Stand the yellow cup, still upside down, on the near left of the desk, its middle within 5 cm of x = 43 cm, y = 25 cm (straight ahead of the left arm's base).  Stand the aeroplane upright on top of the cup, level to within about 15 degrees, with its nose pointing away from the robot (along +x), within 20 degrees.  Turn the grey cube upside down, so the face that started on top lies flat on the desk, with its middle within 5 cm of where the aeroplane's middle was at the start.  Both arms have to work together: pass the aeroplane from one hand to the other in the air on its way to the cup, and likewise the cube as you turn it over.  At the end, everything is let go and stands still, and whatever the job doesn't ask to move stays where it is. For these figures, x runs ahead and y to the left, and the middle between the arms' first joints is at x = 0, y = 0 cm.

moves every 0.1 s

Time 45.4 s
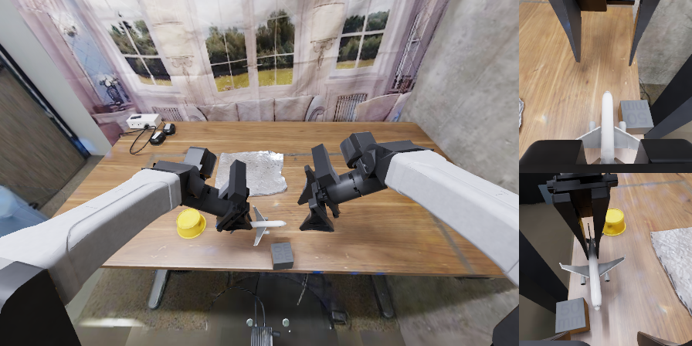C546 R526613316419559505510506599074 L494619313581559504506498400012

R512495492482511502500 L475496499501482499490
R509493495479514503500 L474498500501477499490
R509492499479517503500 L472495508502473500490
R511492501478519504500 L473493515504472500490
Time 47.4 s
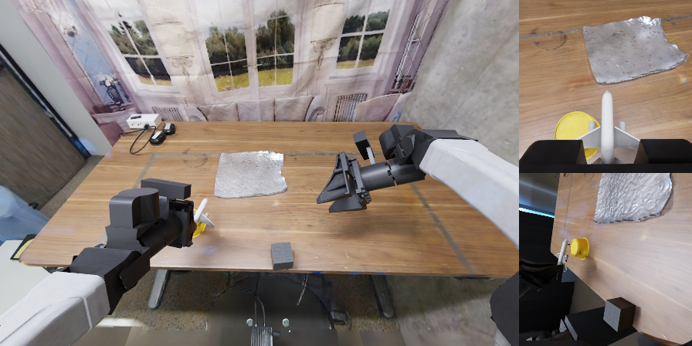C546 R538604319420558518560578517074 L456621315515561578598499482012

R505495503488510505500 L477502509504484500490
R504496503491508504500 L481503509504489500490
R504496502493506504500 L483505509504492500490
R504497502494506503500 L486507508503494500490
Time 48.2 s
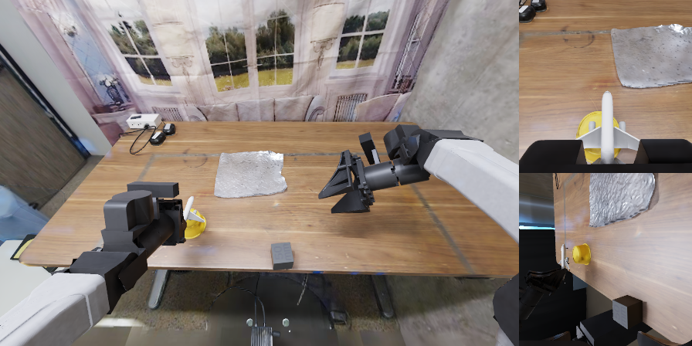C546 R539603319420557519559581501074 L449623317504558581600499495012

R504498502497503502500 L492509505
R503499502498503502500 L494506505
R503499502498502502500 L497505504
R503499502 L497505504
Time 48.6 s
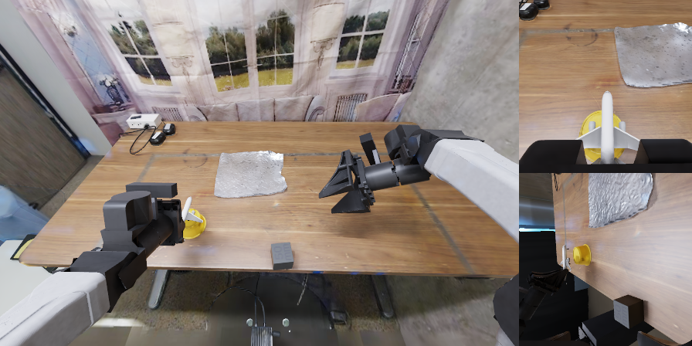C546 R539602319420557519558581499074 L448623317503559581600499496012

R503499502 L497505504
R503499502 L497505504
R502499501 L498505503
L499504502
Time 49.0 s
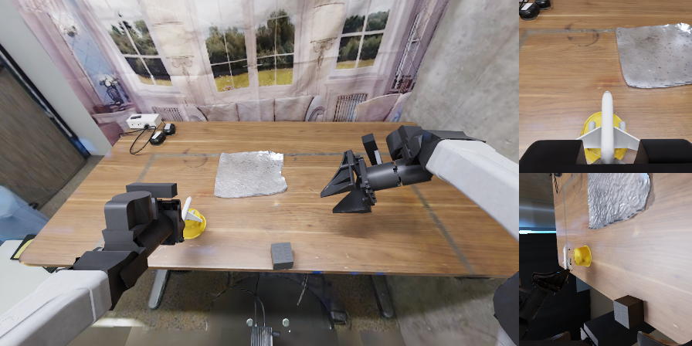C546 R540603320420557520558582498074 L447624318503558581600499497012

hold
hold
hold
hold
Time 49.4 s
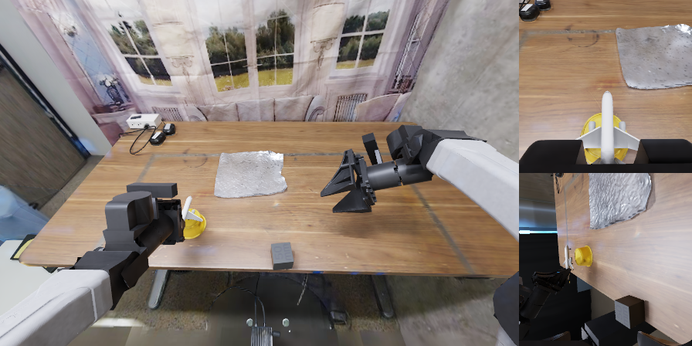C546 R540602320420556520557582498074 L447624318503558582600499497012

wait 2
L499506499
L498510499
L497512499
L497511500
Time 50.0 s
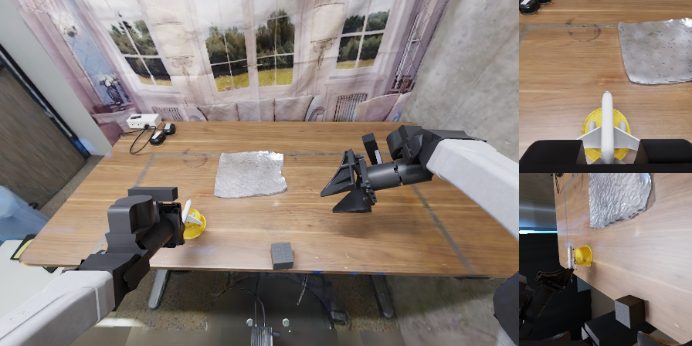C546 R540602320420556519557582498074 L446628318502559580600499498012

L499504501
L500502503
L501502503
L501505503
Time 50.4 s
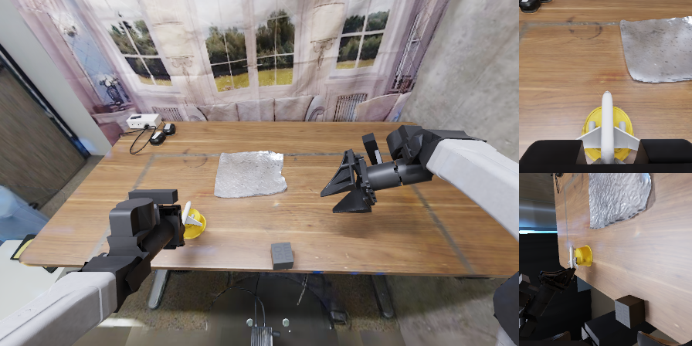C546 R540602320420556519557582498074 L446630318502559581600499498012

L501506502
L500503501
L501500501
hold
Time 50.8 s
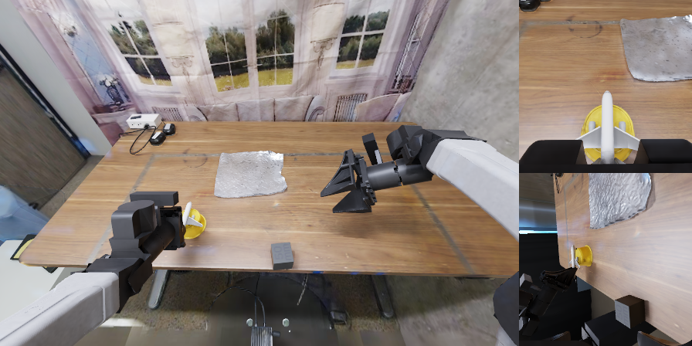C546 R540602320420556519557582498074 L446631318502558581600499498012

hold
hold
R502499501497503501500 L501499501501501501540
R504498502493507503500 L501500500501501500540
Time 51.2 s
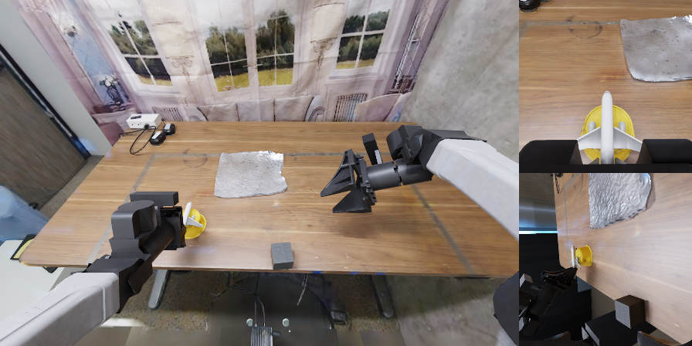C546 R540602320420556519557582497074 L446631318502558581600499498016

R506497502488511505500 L501500500500501500540
R508496503484515506500 L501501499499501500535
R508495503482516508500 L500491497499500500516
R508495502480517508500 L500481495499500500509
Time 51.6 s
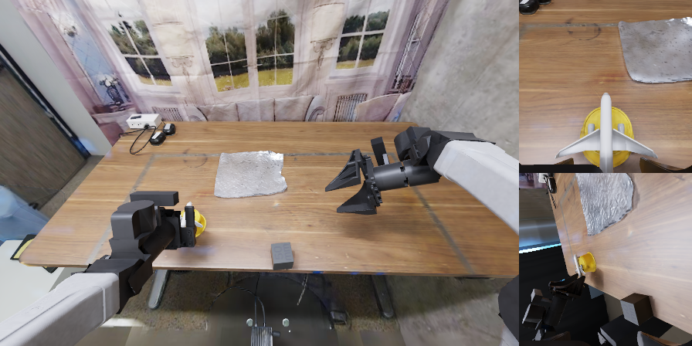C546 R543601321420556522551583477074 L446631318503558582600499498075

R507494502480517509500 L501467493
R507493502480518509500 L502452494
R507493501481518509500 L509445494
R507490501481517508500 L515450490498499500500
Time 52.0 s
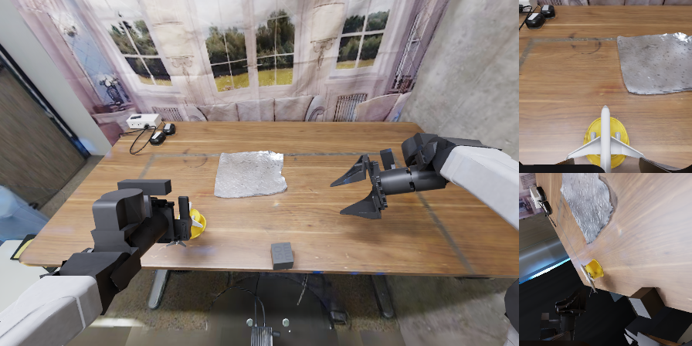C546 R546601322420555524539578451074 L447617318503555583600499497074

R504488501488513506500 L514471488496499500500
R504485501490512506500 L522489483492497500500
R504485500489513506500 L528502479489496500500
R504485498491511505500 L525502481490495500500
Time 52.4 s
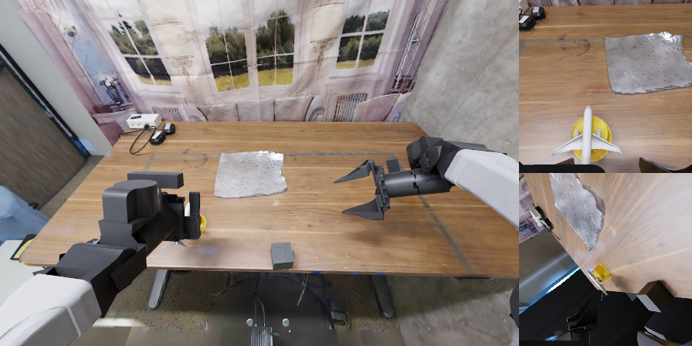C546 R548601323420555526528571436074 L456613314505559580600500494074

R505484499490512505500 L527500484492494499500
R505484499489513506500 L527501486493492499500
R504486498491512505500 L521502488494492500500
R505486499490513505500 L526505487493493500500
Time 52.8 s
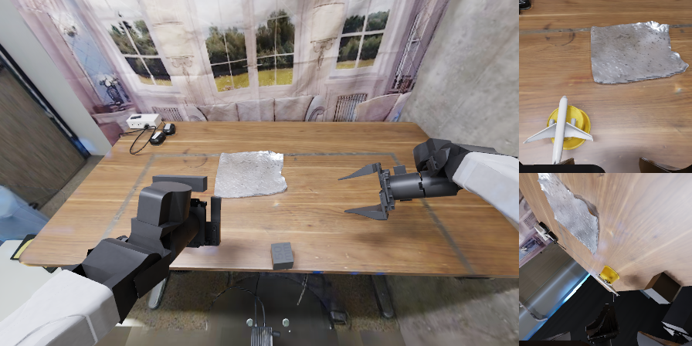C546 R550600324421555528518564426074 L466614311505563577600500494074

R505485500489513506500 L527506487493492500500
R505485500492511504500 L522503490494492500500
R505486499490512505500 L526504489494493499500
R506486499489514505500 L528504488494492499500
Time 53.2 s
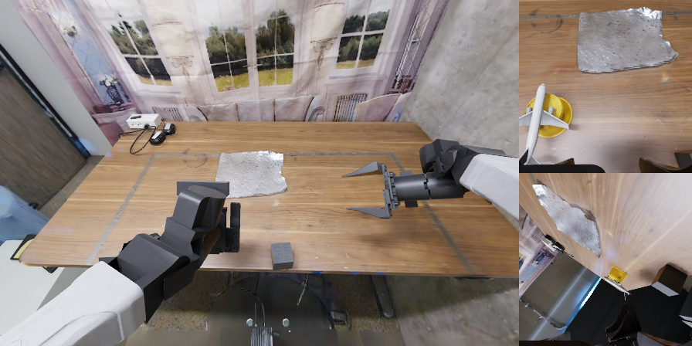C546 R552598325422554531504554416074 L476617307503568573600500496074

R505487498490512504500 L522503490495493500500
R506487499490513504500 L526503489494493500500
R507488500489514504500 L528504488494493500500
R506490499490512503500 L523502491495493500500
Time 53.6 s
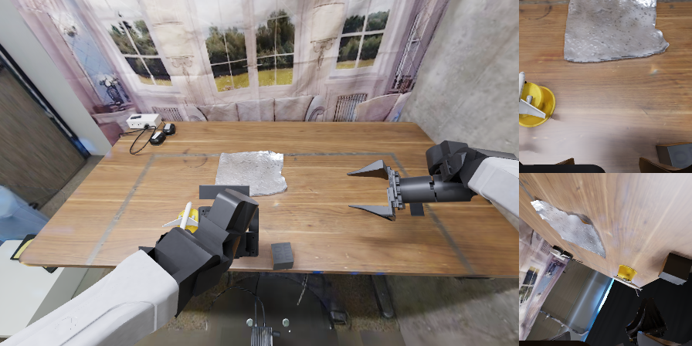C546 R553596325423554533491543410074 L487620304502573569600500498074

R507490499489512503500 L527504488495493500500
R507490500488513503500 L528504487494493500500
R506491498490511502500 L523502490495493501500
R506491497490511502500 L527503489495494500500
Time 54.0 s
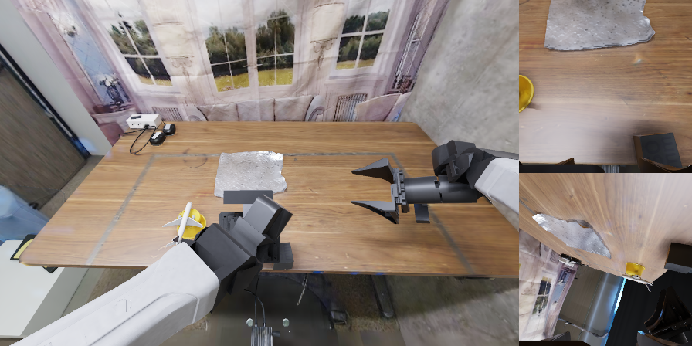C546 R555594327423554535480531407074 L497622301501576565600500499074

R506492497490511502500 L527504488494493501500
R505494496491510501500 L524503490495493501500
R504496496494507500500 L524503489495494501500
R502496496497505498500 L518503490496494501500
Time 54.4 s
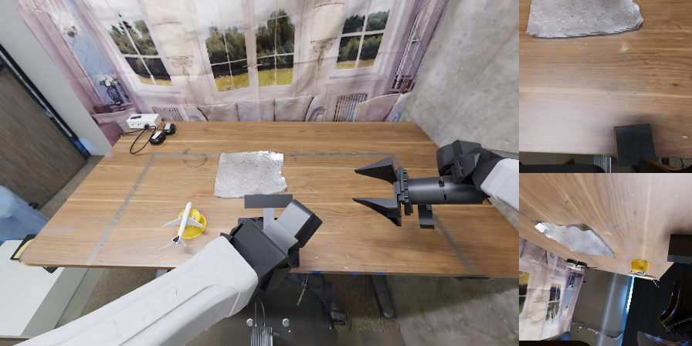C546 R556593327424555536472523407074 L506624298499580561600500502074

R502497495499503498500 L516502492496494501500
R501497495500502497500 L514501493497495501500
R501497495501502497500 L511500493498496501500
R501496496501502497500 L509499494498496501500
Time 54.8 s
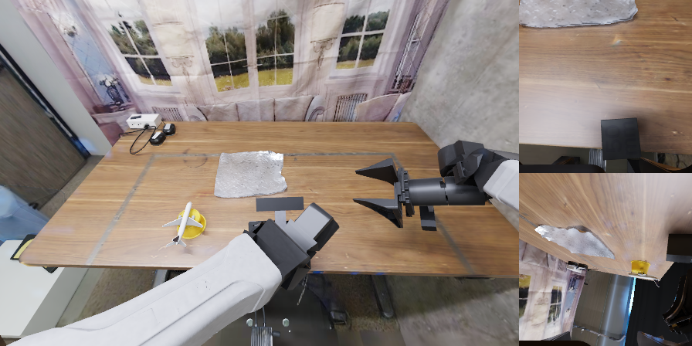C546 R556593326425556536471522407074 L511626296498582558600500504074

R501497498 L508498496499496501500
L508498497499496501500
R501502501 L507498497499497501500
R501503501 L507499496499497501500
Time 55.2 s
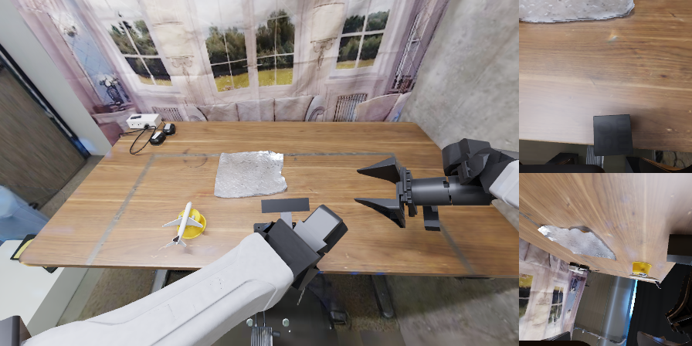C546 R557592326427557538470523407074 L514626295497583556600500505074

R500502501 L507499497499497501500
L505498498
L502497499
L500496499
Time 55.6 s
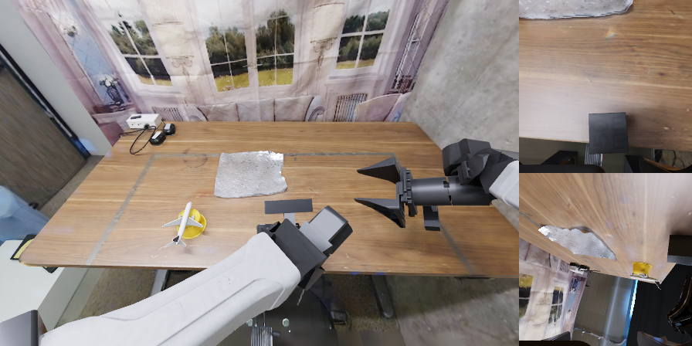C546 R557592326427557538470524408074 L515627294497583556600500505074

L500496499
L500496500
L501496500
L501496500
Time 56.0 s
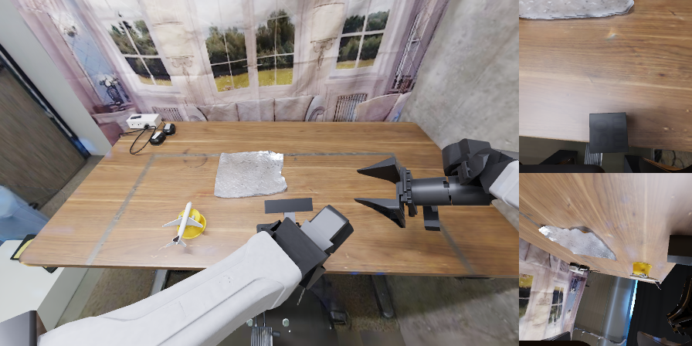C546 R557592326427557538470524408074 L515626294496583556600500506074

hold
hold
hold
hold
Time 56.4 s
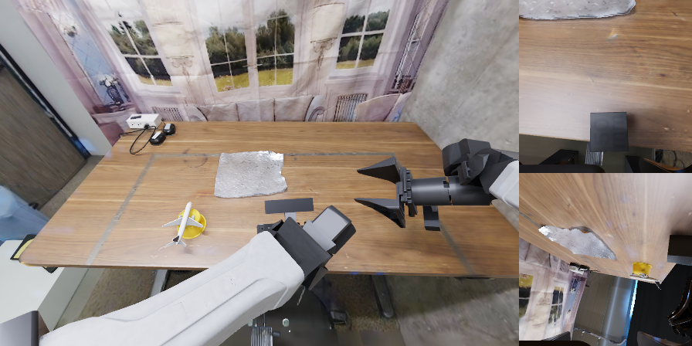C546 R557592326427557538470524408074 L515626294495583556600501507074

hold
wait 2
L501510508500499500500
L502519513
L503525517500498500500
